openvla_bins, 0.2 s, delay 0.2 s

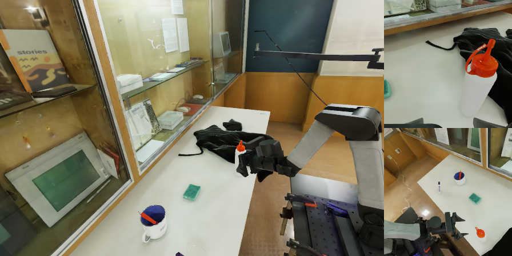R 246 188 881, -48 3 87, 83 -31 47, 74. Camera 707, -7 -89 -46

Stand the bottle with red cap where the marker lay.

134 127 132 129 129 131 255
